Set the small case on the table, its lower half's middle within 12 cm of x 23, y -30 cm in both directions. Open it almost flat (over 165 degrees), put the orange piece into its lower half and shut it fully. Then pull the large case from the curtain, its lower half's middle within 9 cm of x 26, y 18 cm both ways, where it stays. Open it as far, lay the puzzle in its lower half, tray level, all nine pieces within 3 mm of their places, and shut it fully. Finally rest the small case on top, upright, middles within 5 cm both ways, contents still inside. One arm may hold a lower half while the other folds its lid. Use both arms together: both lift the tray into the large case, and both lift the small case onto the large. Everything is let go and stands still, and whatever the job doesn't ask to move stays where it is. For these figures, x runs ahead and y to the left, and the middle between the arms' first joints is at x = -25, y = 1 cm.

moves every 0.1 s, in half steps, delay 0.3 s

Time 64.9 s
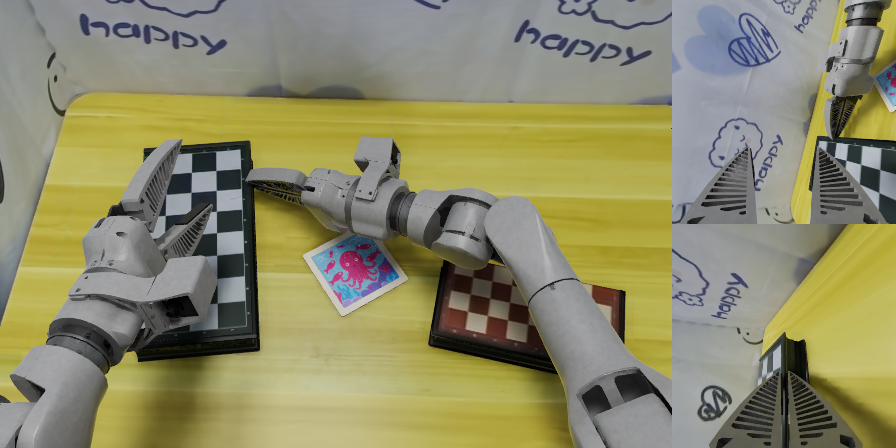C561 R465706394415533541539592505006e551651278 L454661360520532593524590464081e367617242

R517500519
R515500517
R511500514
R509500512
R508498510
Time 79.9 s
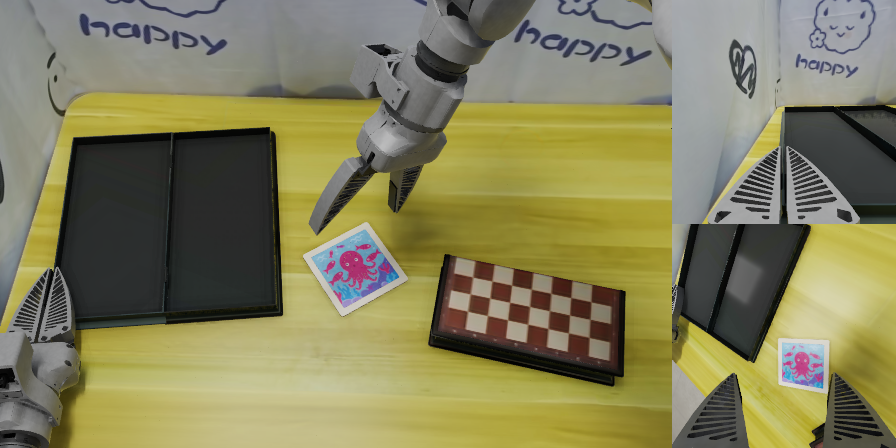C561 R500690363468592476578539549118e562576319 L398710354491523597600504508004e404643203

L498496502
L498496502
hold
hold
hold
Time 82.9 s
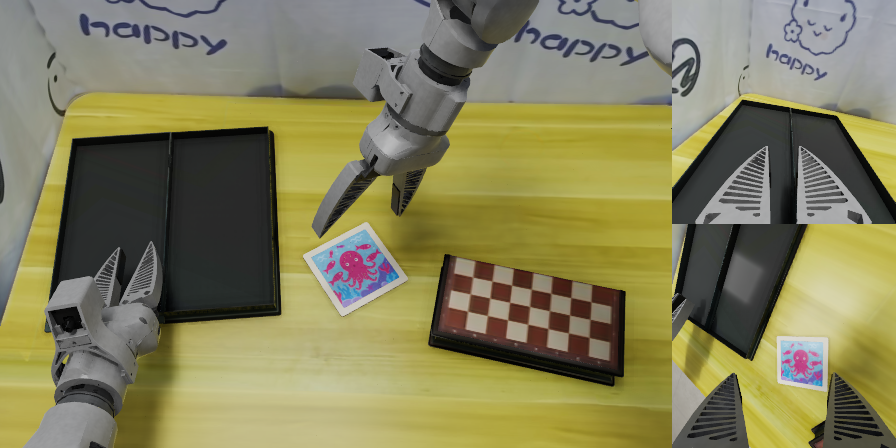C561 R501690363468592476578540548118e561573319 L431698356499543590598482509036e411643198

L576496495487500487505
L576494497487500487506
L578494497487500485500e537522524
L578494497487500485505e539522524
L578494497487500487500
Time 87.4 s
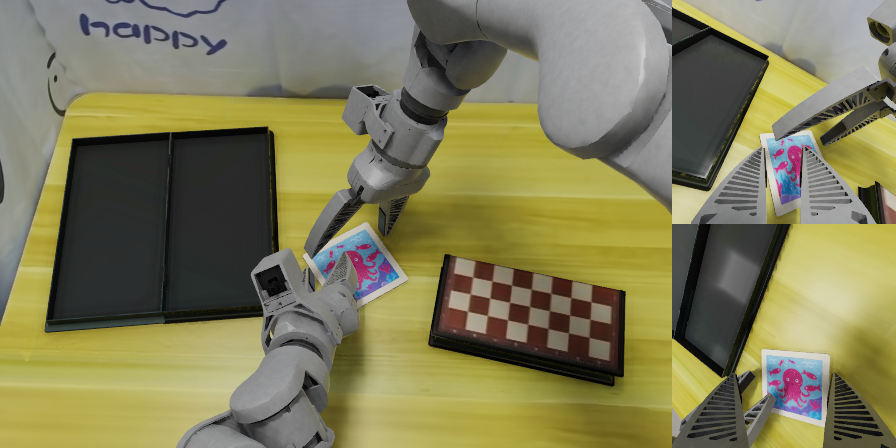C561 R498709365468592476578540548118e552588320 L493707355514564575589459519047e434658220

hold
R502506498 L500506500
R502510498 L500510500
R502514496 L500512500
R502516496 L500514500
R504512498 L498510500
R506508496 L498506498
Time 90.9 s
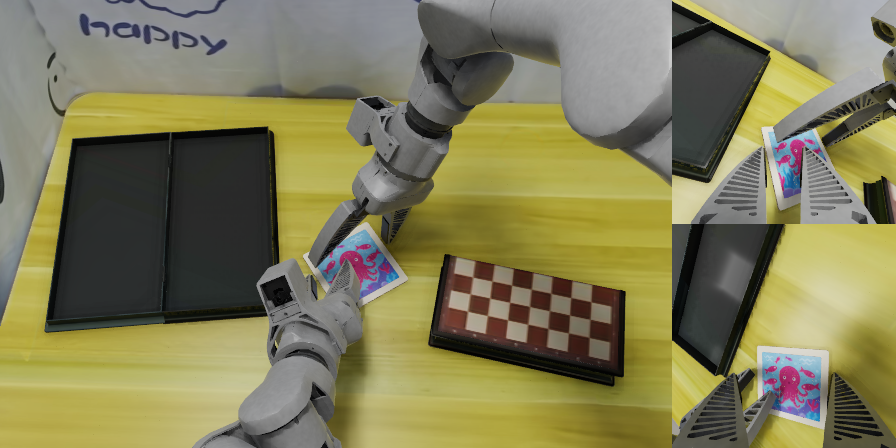C561 R499712363467592477578540549118e556586319 L494710354513564576589460519047e432658221

R506502492e502498500 L518500495e500502506
R506502492 L518502495
R506502492 L514500497
R506502492e502498500 L512500497e498502506
R506502492 L514502497
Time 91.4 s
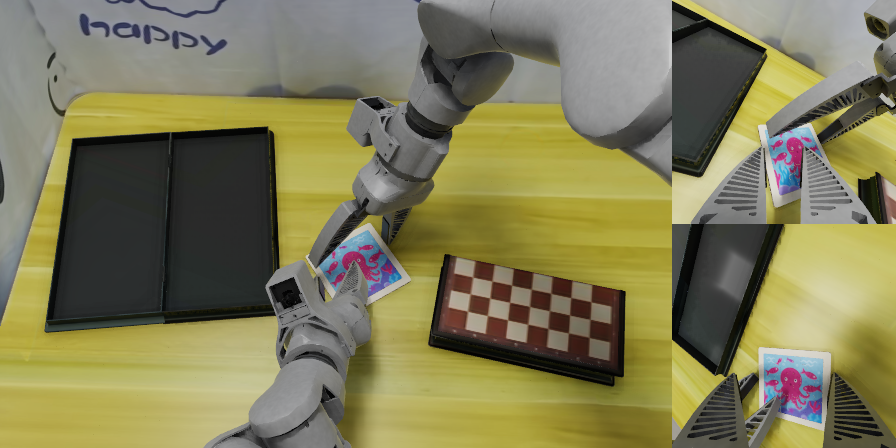C561 R499712363468592477578540549118e556586319 L496710353513564576589459519047e432658222

R506500492498500498495 L512500497
R506500492498500498495 L510500498
R504500492498500498492 L508500498
R502498490498500498492 L508500498
R500498490498500500492 L508500498
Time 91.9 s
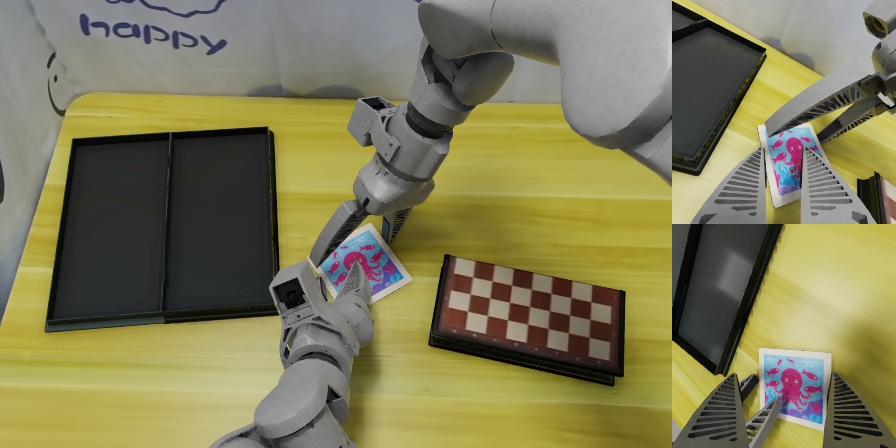C561 R499712363468592477578539549116e556586319 L497710353513564576589460519048e432659223

R496496490498500500492 L506500498e508498494
R494496490498500502492 L506500498e508498494
R490496490498500502495 L508500498
R488494491 L508498498
R488492491 L506498498
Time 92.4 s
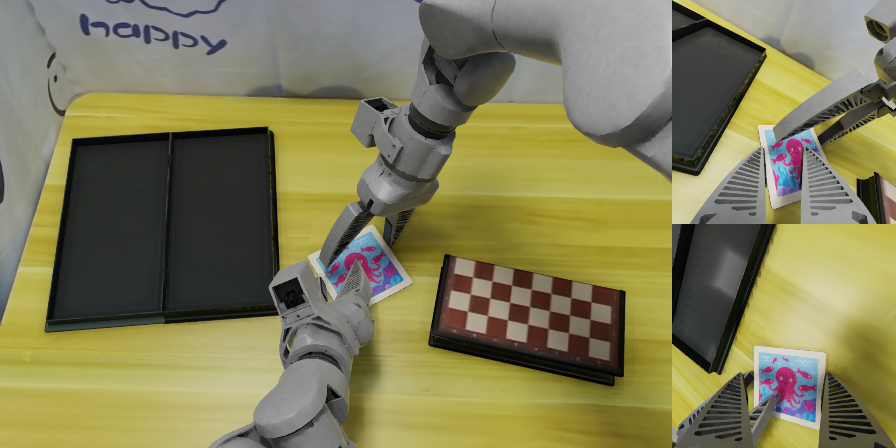C561 R501713363470593478578537550101e556586320 L497710353513564576589459519048e433658223

R488492491e500502500 L506498498e492502506
R488488491 L506492498
R490486490 L508486500
R490476490 L510474500
R490478494e498486500 L510474502e500502504
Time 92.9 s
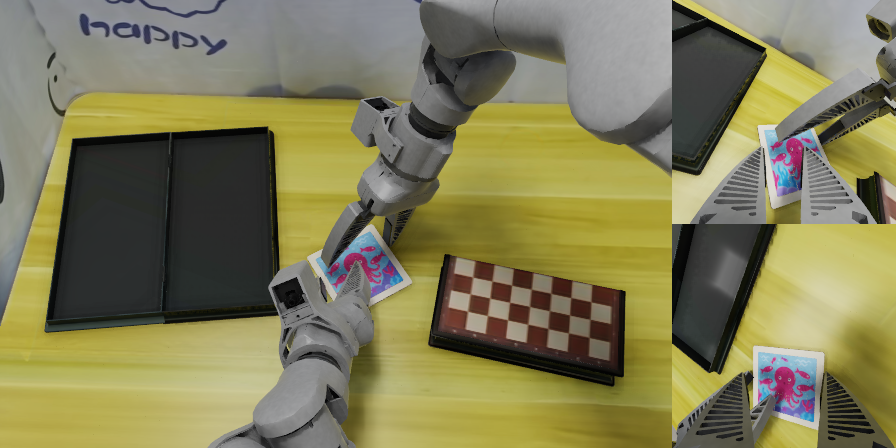C561 R501712363470593478578537550099e556585320 L497710353513564575589460519048e433658222

R488472497 L510468504
R490480494e500488500 L510478502e500502504
R490472492 L510470502
R490478492e500486500 L510476502e502502504
R490470494 L510468504e504502504
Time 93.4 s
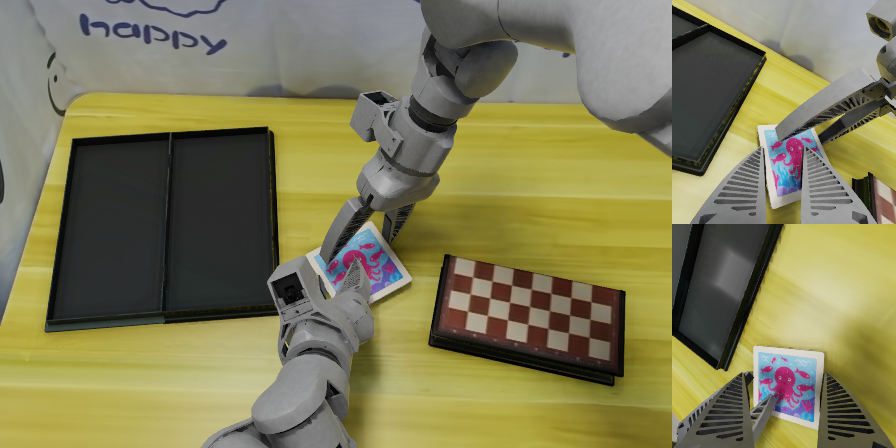C561 R501709363470593478578537550099e557582320 L497707353512565575590460520048e432659223

R488472493 L510470502
R488472495 L510470504
R488482495 L510480504
R488490495 L510486502
R488492493 L510490502
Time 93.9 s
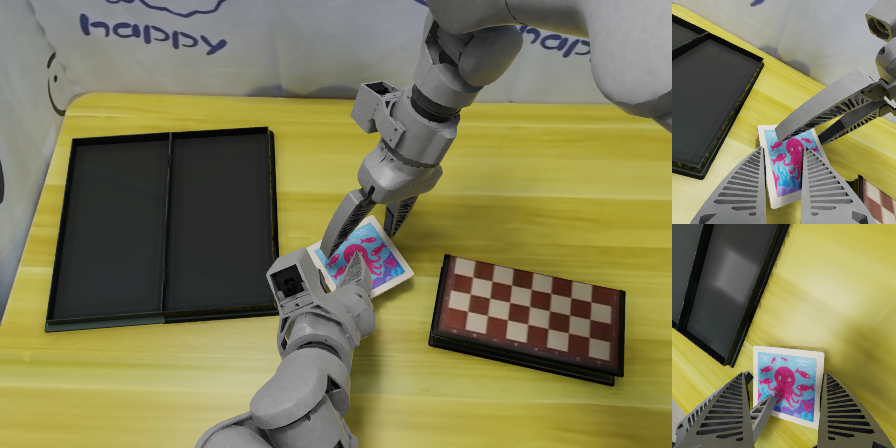C561 R501704363470593478578537550099e558579319 L497702353512565575590460520048e433659224

R488492493 L510492502
R488494493 L510492502
R488494493 L510492502
R488494493 L510492502
R488494493 L510492502
R484494493 L506492502
R480494493 L502492502
R468492495498506504500 L488494505500504500500
R458494494496510504500 L478494507500504504500e503496488
R452496494496510502500 L470494509502504506500e509496482
R448498494496510502500 L466496509502504504500
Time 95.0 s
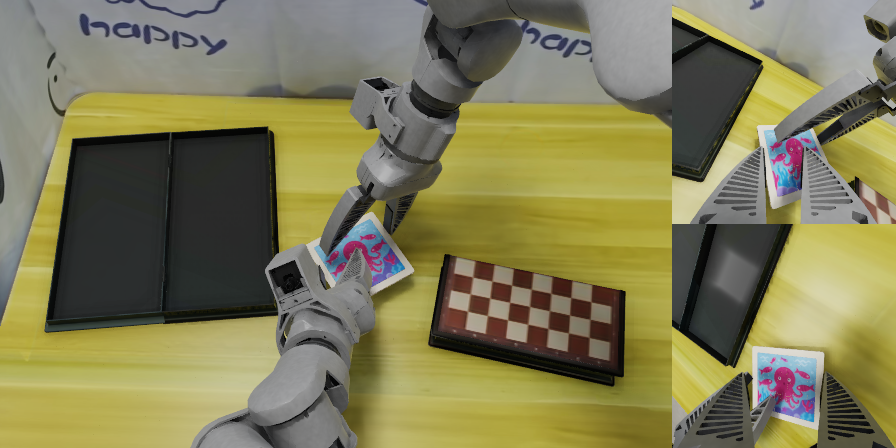C561 R500703363470593478579537549099e557578320 L496700353513565575590460519049e433659223

R444496492498510502500 L462496510502504506500
R444496492498512502500 L462494510502506506500e498498490
R444496494498512504500 L462496510500506506500e501496488
R440494497498510504500e486520501 L462496508500504506500
R442496499498510504500e484524501 L464494510502504506500
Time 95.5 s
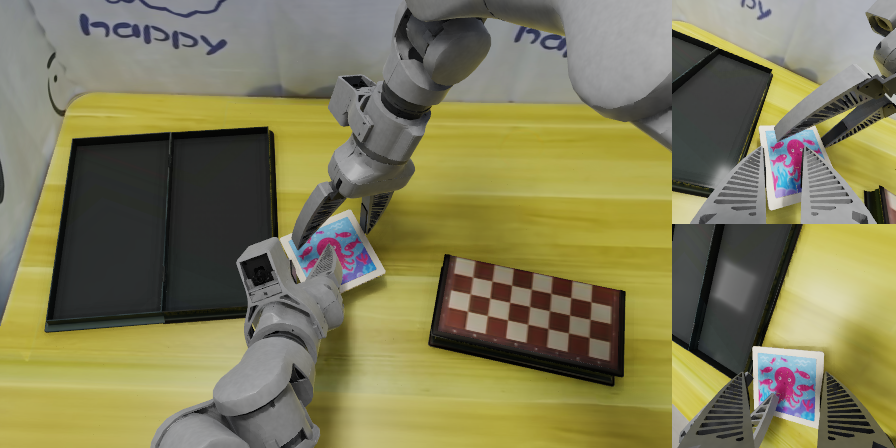C561 R491703365468593481583537542099e554580320 L486701355511565575592466517049e431658221

R444498494496512504500 L462494510502504506500
R444498494496512502500 L464496510500504504500
R442496497498512502500 L464494512500504504500e492500498
R444496498498512502500e492528498 L465492514502504504500e494498498
R444496496498510504500e494536498 L463492514
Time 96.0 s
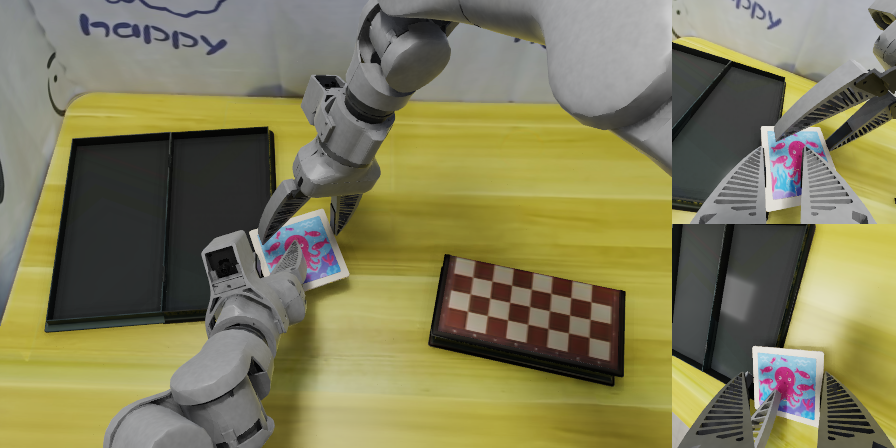C561 R480703366466593484587538533099e551583320 L474701357508565575595472515049e428658220

R446500494496512504500 L464494512502500502500
R448500494496512504500 L466494509
R444496498498512504500 L464494512
R444496498498512502500e490538494 L466494511500500500500
R444496498498510502500e488546493 L467494513
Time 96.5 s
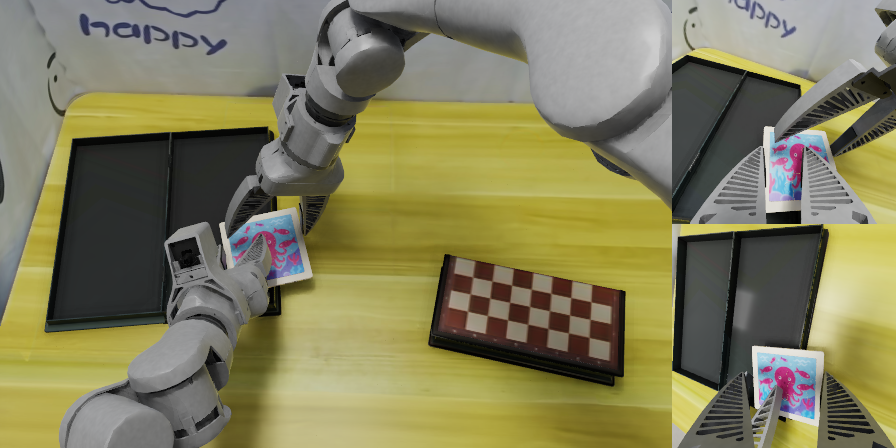C561 R469703367465593487589537525099e548588320 L463701360505565576596476514049e425657220

R452504494496512504500 L471492513502500498500
R456504494498510502500 L477492513
R456498496498508502500e486532493 L476494511502498498500
R466504494498506504500e488542491 L486502507
R480518491496506504500 L500510504
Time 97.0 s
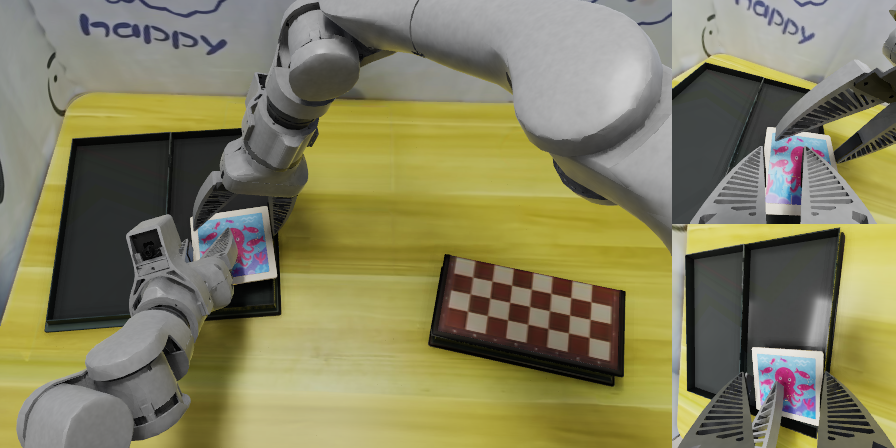C561 R459703369463593491591538516098e544595319 L451702363503565576596477516049e422657220

R487524489 L506518504
R488520493 L508520502
R488512491e487536489 L508514502
R490510490e489538486 L510512500
R493518486 L512512499
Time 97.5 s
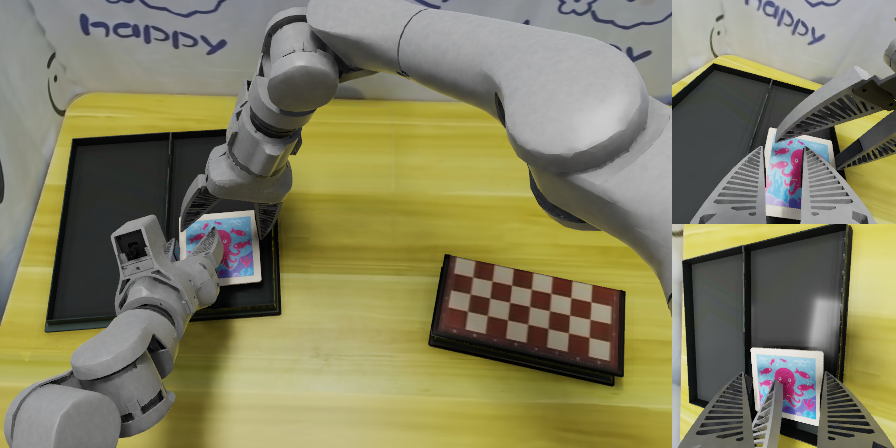C561 R455706369463593493592538511098e541601317 L447704364502565576596477517049e420657220

R493516486 L512510501
R490506490 L510506502
R490504490e492520492 L512504499
R492506490e494522490 L512506497
R493508484 L514506497
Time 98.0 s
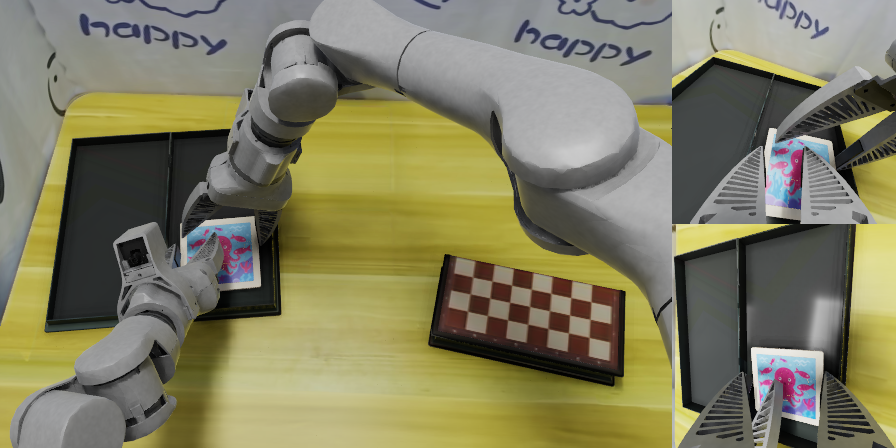C561 R455710369463592493592538511098e540607315 L447708364502565576596477517049e419656219

R493504486 L514502497
R491500488 L512502497
R492500490 L512502497
R492498490e498512494 L512500497
R492498490e494512494 L512498497
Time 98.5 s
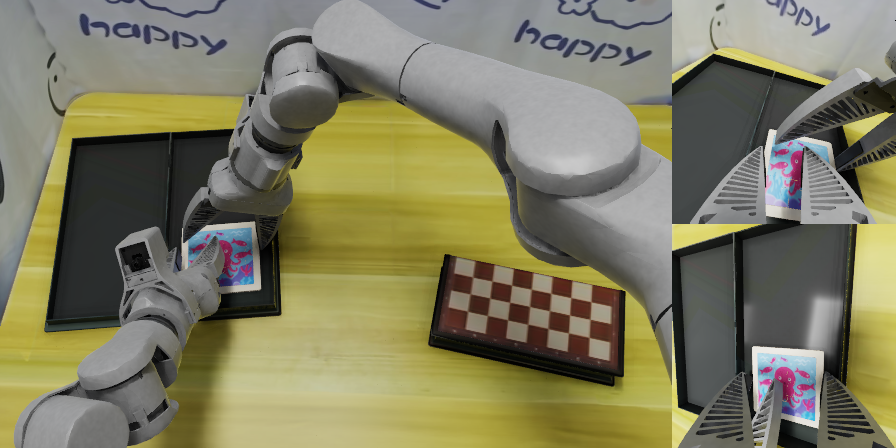C561 R455711368463592493592538511098e539610314 L447709363502565576596477518049e419656219

R491502488 L512498499
R492498490 L512498499
R492498490 L512498499
R492498490 L512498499
R492498490 L512498499
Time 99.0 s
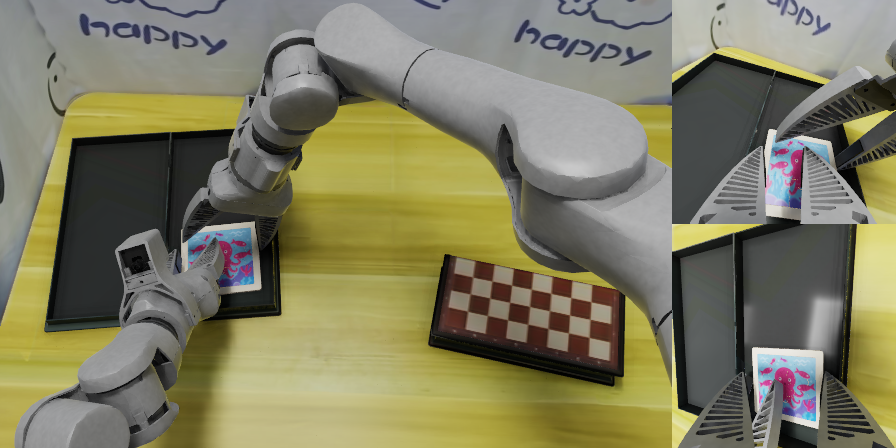C561 R455712368462592493592538511098e540612313 L447710363502565576596477518049e419656218

R492498490 L512498499
R492498490 L512498499
R494498490 L510498500
R494498492 L510498500
R494498494 L508498500
R496500494 L504500500
R498498496500500500505 L502498500
R498496498500500500505 L500498500500500500500
R502486498 L498490500
R504476498 L496484500
